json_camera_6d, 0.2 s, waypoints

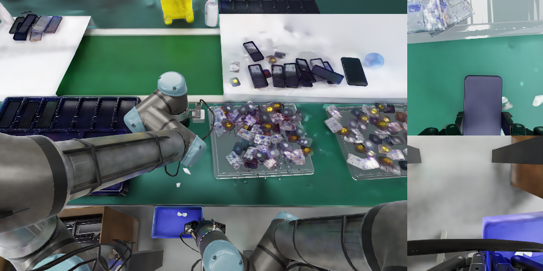R -7 295 722, -16 12 98, -99 -8 -15, 7. L -85 12 836, 0 50 87, -1 87 -50, 54. Camera 763, 0 -46 -89
{"right": {"position": [-0.007, 0.295, 0.722], "rotation": [-0.064, 0.989, -0.130, -0.985, -0.083, -0.150], "gripper": 0.007}, "left": {"position": [-0.085, 0.012, 0.836], "rotation": [1.000, 0.008, 0.000, -0.007, 0.868, -0.496], "gripper": 0.054}}

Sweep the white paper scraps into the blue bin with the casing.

{"right": {"position": [-0.007, 0.295, 0.722], "rotation": [-0.065, 0.989, -0.131, -0.985, -0.084, -0.150], "gripper": 0.000}, "left": {"position": [-0.085, 0.036, 0.823], "rotation": [1.000, 0.007, -0.003, -0.008, 0.868, -0.497], "gripper": 0.054}}
